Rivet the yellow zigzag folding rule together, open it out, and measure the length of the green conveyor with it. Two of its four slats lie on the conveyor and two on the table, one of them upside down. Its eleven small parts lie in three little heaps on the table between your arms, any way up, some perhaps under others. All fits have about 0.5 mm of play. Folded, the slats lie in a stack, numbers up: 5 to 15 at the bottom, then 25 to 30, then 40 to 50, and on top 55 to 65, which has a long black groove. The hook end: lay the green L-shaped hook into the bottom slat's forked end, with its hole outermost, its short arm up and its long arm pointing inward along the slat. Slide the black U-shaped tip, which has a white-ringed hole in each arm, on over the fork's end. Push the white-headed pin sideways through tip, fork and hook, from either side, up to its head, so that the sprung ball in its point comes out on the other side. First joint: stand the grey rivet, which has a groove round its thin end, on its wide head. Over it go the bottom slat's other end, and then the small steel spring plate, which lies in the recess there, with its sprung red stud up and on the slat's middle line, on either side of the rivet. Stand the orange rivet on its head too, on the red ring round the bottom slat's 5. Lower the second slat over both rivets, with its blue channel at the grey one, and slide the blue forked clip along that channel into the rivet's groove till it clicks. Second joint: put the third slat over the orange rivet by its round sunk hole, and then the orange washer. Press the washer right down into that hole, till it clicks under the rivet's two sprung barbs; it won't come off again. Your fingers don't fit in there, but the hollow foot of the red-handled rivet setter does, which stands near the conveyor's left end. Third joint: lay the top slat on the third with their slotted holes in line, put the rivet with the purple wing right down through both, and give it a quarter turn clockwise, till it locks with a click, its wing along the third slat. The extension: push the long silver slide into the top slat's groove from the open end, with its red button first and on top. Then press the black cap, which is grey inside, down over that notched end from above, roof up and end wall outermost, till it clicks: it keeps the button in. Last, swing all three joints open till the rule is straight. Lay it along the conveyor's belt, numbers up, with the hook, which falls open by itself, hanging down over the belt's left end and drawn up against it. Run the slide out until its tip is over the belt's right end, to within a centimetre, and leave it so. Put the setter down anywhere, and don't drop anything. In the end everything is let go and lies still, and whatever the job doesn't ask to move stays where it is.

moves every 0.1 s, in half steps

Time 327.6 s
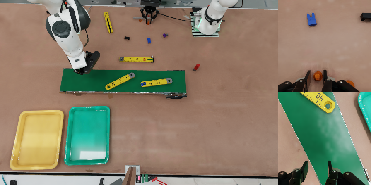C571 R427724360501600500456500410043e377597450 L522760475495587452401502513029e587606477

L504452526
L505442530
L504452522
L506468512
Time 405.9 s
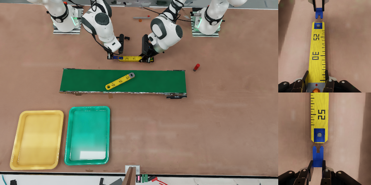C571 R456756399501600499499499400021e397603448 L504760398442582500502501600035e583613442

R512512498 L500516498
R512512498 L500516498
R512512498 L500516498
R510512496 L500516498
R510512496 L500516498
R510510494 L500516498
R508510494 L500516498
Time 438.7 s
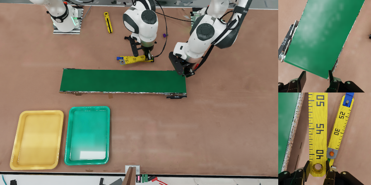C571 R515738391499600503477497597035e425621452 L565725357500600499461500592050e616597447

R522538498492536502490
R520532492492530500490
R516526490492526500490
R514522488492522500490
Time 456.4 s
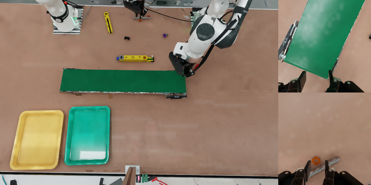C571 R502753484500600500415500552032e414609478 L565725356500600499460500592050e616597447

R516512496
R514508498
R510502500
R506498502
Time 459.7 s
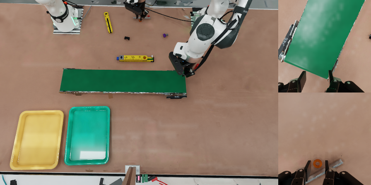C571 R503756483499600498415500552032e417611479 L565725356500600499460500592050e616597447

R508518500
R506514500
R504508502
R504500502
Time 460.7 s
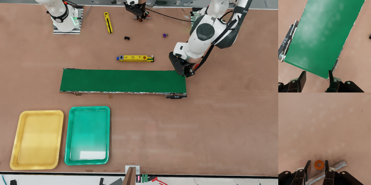C571 R505758483500600498415501552032e418612479 L565725356500600499460500592050e616597447

hold
hold
hold
R498504500
R498510500
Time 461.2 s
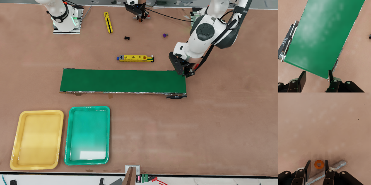C571 R505758483500600499415501553032e418612479 L565725356500600499460500592050e616597447

R498516500
R498522500
R498526498
R500524498
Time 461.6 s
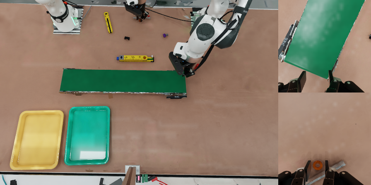C571 R504759484500600499415500553032e419613479 L565725356500600499460500592050e616597447

R502522498
R506516498
R508514498
R508512498
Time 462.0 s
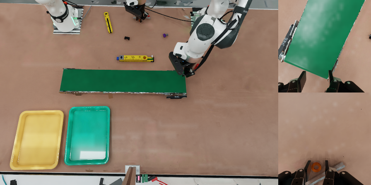C571 R503761484499600499415500553032e419613479 L565725356500600499460500592050e616597447

R508512498
R506510498
R506508498
R504504500
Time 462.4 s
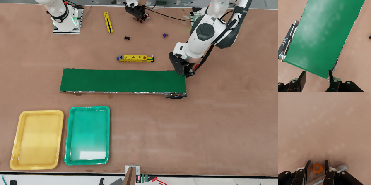C571 R504762483500600499415500552032e420614479 L565725356500600499460500592050e616597447

hold
hold
hold
hold
hold
R498496500
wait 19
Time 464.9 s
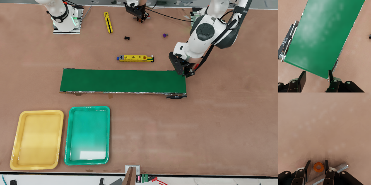C571 R505762484500600499415501552032e420614479 L565725356500600499460500592050e616597447

hold
R496500500
R496502498
R496500498
hold
hold
R498500500
R498502500
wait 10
R502500500500500500468
R502500500500500500468
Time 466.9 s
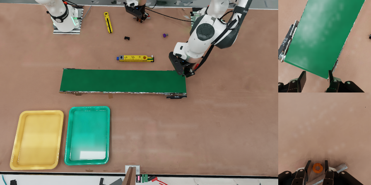C571 R504762484500600499415500552026e420614479 L565725356500600499460500592050e616597447

R502500500500500500470
R502500500500500500479
R502500500500500500479
R502500500500500500479
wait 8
R502482498
R502462498
R504430474500504500490
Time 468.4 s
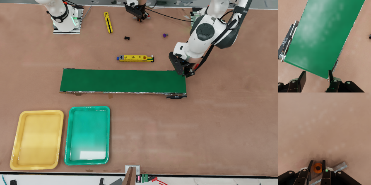C571 R505760483500600499415500552021e419613479 L565725356500600499460500592050e616597447

R503404450500508500490
R505412424498512500490
R504434408498514500490
R502460402498516502490
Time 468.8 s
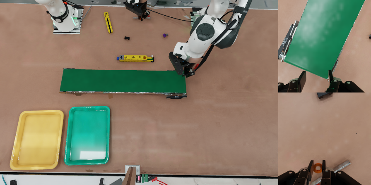C571 R506748476501600500418501557021e413608476 L565725356500600499460500592050e616597447

R502484398498516502490
R504494398498514502490
R510496398498514502490
R511496426498510502490
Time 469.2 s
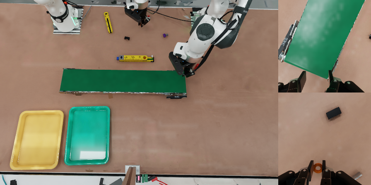C571 R506746459500600499424501565021e412608471 L565725356500600499460500592050e616597447

R515496428500512502490
R517498424500512502490
R518498414500514502490
R519502428500512502490
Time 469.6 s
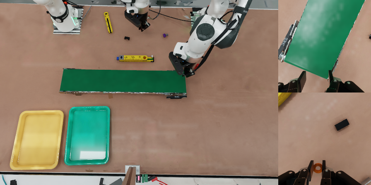C571 R507743448500600499428501570021e412608468 L565725356500600499460500592050e616597447

R521504424500512502490
R523508420500514502490
R524510410500516502490
R523512426500512502490
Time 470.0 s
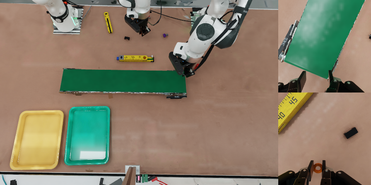C571 R508742436500600499434501575021e413608466 L565725356500600499460500592050e616597447

R523512420500512502490
R525512418500514502490
R526510408500516502490
R525512424500512502490
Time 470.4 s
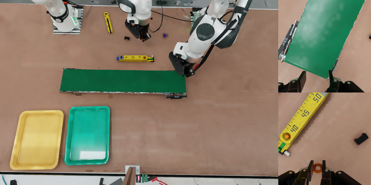C571 R509741425500600499440501580021e415610462 L565725356500600499460500592050e616597447

R525512420500512502490e533530467
R524512416500512502490e533532465
R524510408500514502490
R523512422500512502490
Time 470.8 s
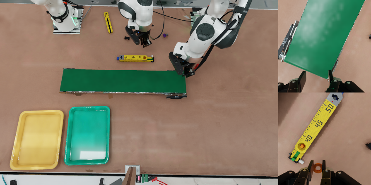C571 R510740413500600499445501583021e417612459 L565725356500600499460500592050e616597447

R523520432500510502490
R523528442500510502490
R523532450502508502490
R521532454502508502490
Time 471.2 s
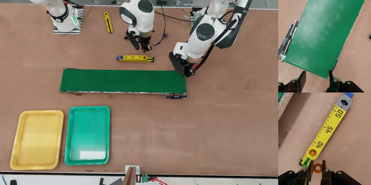C571 R511740406500600499449501586021e419615456 L565725356500600499460500592050e616597447

R519536466
R518538476
R516538486
R516538490
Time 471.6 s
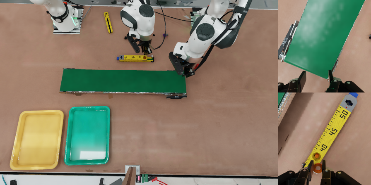C571 R512743402499600499451500587021e422617454 L565725356500600499460500592050e616597447

R516536490
R516536490
R516536488
R518532488
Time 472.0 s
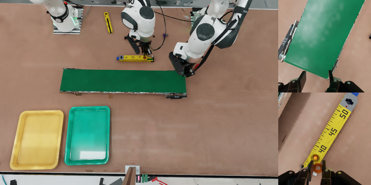C571 R512746403498600500451500587021e423618454 L565725356500600499460500592050e616597447

R518526488
R518522488
R518520488
R518518488
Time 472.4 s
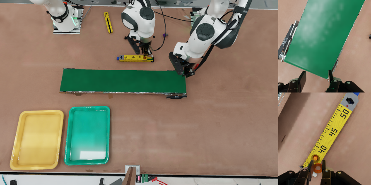C571 R512747403498600500451500587021e424619454 L565725356500600499460500592050e616597447

R518518488
R514518488
R510514492
R506508496
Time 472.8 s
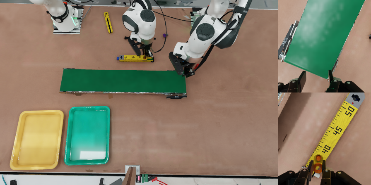C571 R514749401499600499451500587021e425621453 L565725356500600499460500592050e616597447

hold
R500496502
R498494502
R496494502
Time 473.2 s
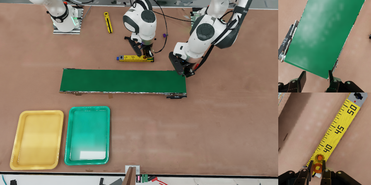C571 R514749401500600499451500587021e426622453 L565725356500600499460500592050e616597447

R496496502
R496496502
R496496502
R496496502
R496496502
R496496502
R496496502
R496496502
R496496502
R494496502
R494498502
R494500504
R494500504
R492500504
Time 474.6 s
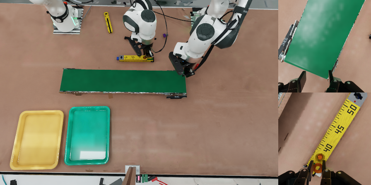C571 R515749401500600499451500587021e426621453 L565725356500600499460500592050e616597447

R494500502
R496500502
hold
hold
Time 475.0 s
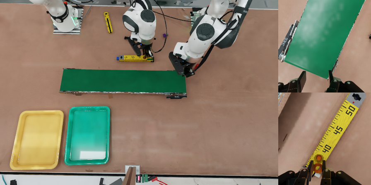C571 R514749401499600500451500587021e425621453 L565725356500600499460500592050e616597447

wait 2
R492506496
R486510492
R482512488
R486510488
R494512490
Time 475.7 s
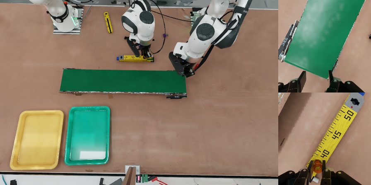C571 R511751401498600500451499587021e425621453 L565725356500600499460500592050e616597447

R500514492
R504518492
R506516492
R508516492
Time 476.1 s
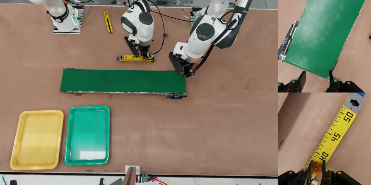C571 R510752401498600500451499587021e425621453 L565725356500600499460500592050e616597447

R510516492
R510516492
R510516492
R512516492
R512514492
R512514492
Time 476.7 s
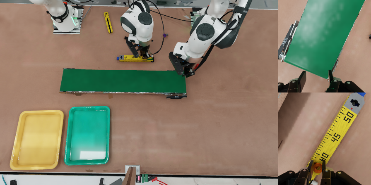C571 R510752401498600500451499587021e425621453 L565725356500600499460500592050e616597447

R512514492
R508512494
R506510494
R506506496
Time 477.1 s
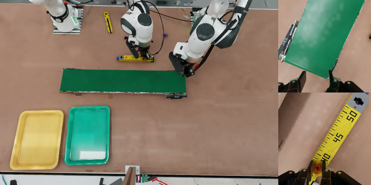C571 R510754400499600499451500587021e426622452 L565725356500600499460500592050e616597447

R506500498
R508498498
R508498498
R506498498
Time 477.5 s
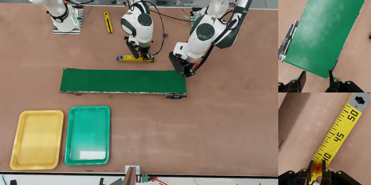C571 R511754400500600499451500587021e426622452 L565725356500600499460500592050e616597447

hold
hold
hold
hold
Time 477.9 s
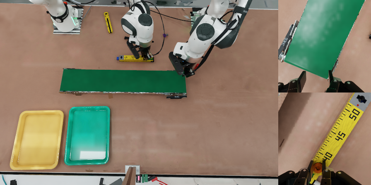C571 R512754399500600499451501587021e426622452 L565725356500600499460500592050e616597447

hold
hold
hold
hold
hold
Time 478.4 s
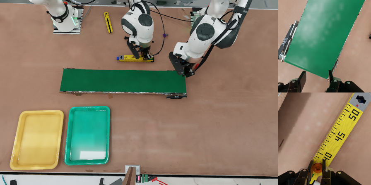C571 R511754400499600499451500587021e426622452 L565725356500600499460500592050e616597447

hold
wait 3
R498498500498500500514
R498498500498500500509
R498498500498500500509
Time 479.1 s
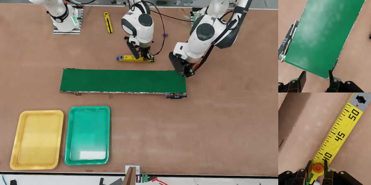C571 R511754400499600499451500587030e426622452 L565725356500600499460500592050e616597447

hold
hold
hold
hold
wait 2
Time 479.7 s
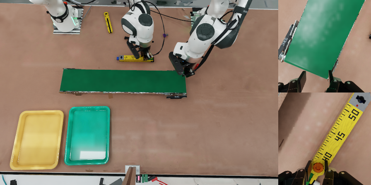C571 R511754400499600499451500587030e426622452 L565725356500600499460500592050e616597447

hold
hold
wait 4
R496500502
R496500502
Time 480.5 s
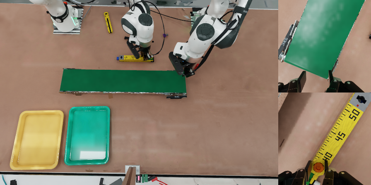C571 R511754400500600499450501587030e426622452 L565725356500600499460500592050e616597447

hold
hold
hold
hold
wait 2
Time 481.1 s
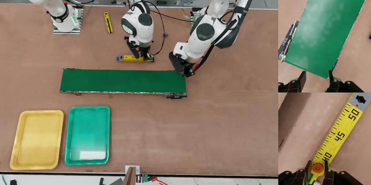C571 R511754400499600499451501587030e426622452 L565725356500600499460500592050e616597447

hold
hold
hold
hold
hold
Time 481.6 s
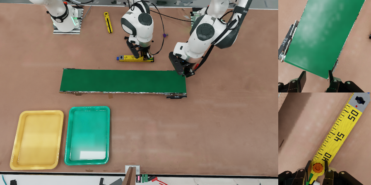C571 R511754400499600499451501587030e426622452 L565725356500600499460500592050e616597447

R500488500 L526504516500498500511
R500474500 L551508531500496500511
R500462500 L575512549500494500510
R498466502 L567508545498494500500
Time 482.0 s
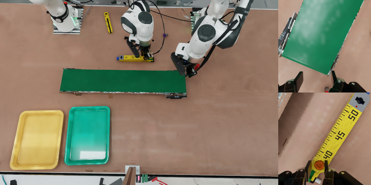C571 R512751399500600498451502587030e425621452 L570727359502600501460500591060e618596447

R490458500502496502500 L571502553496494504500
R482450498502492502500 L573498559496492506500
R478442496502490502500 L583500565496492506500
R480454498502490502500 L567498555496494506500
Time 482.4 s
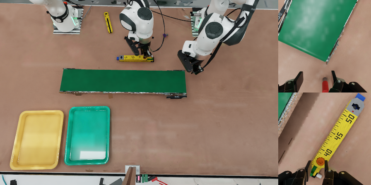C571 R511744399501600497450502586030e422617453 L580729365503600502457500590060e623595451

R472454495504482502500 L567498557494494506500
R462454491502472502500 L569500559494494506500
R454450485502464502500 L577504565494492506500
R460462487504472502500 L561500555494494506500
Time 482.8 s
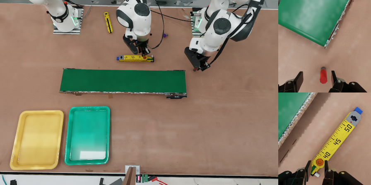C571 R507737397500600497441503581030e417613453 L590730371503600502455500589060e630594457

R450468483504464502500 L559510555494494508500
R440474477504456502500 L559520555494494508500
R429482471502446502500 L545534545494496506500
R423486469504442502500 L531542533496496506500
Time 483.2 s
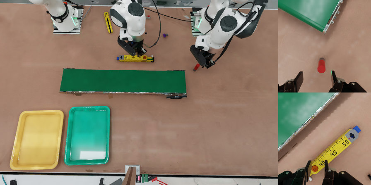C571 R498734393500600497426502567030e411609452 L598734376503600501453500588060e634593461

R423486469504442502500 L512536524496498506500
R425486471504440500500 L504528514496500506500
R428486473502440500500 L502520508
R430484473502440498500 L504516504
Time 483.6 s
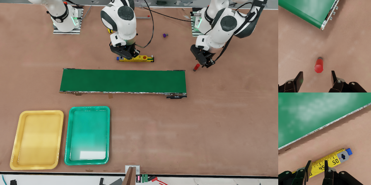C571 R486733388499600498410500544030e405606451 L599737378501600500452500588060e634593461

R432484473502440498500 L504514504
R431484471502440496500 L504512504
R431484469502440496500 L502512504
R431486467500440496500 L502512504
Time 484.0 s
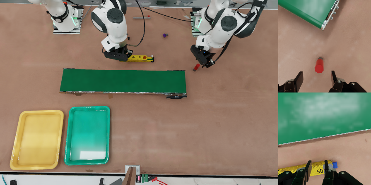C571 R474731383499600498401499517030e399603450 L599737378501600500452501588060e634593461

R431484467500440498500 L502512504
R433484467500440498500 L502508504
R433484467500440498500 L500504502
R433484465500440496500
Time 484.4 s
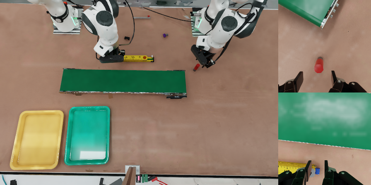C571 R463730379499600498401499488030e393601450 L600739378500600499453501588060e634593460

R431484463500442496500 L496498500
R431484461500442498500 L496498500
R429482461500442498500 L496498500
R431482461500440498500
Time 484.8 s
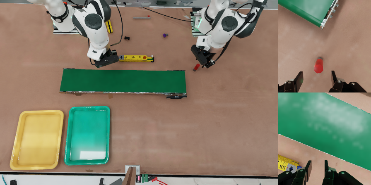C571 R453729373499600498408499461030e388599450 L600739378500600499453500588060e634593460

R431482461500440498500
R429482461500440498500
R429482461500442498500
R429480463500442498500
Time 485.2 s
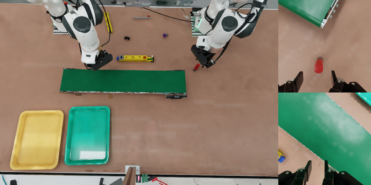C571 R442727368500600499423499436030e383598450 L599739378500600500452500588060e634593460

R450484473500458498500
R456484475500462498500
R460484477500464498500
R462484475500464498500
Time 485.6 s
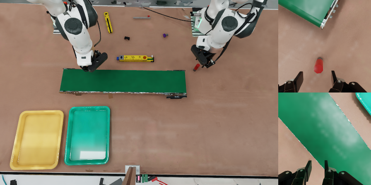C571 R436727365500600499435499424030e381597450 L599739378500600500452500588060e634593460

R468486477500470498500
R472486479500474498500
R476486480500476498500
R478486482500478498500
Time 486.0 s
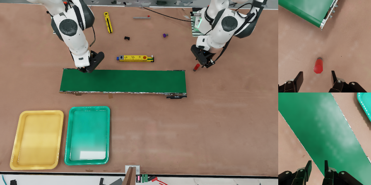C571 R431726363500600499445499416030e379597450 L599739379500600500453500588060e634593460

R478486482500480498500
R478488482502482498500
R478488482502482498500
R478486482500482498500
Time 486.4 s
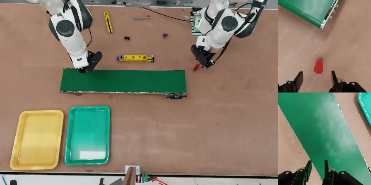C571 R428726362501600499451499413030e378597450 L599738378500600499453500588060e634593460

R484486486500486498500
R490486490500490498500
R494488492500492498500
R494488492502494498500
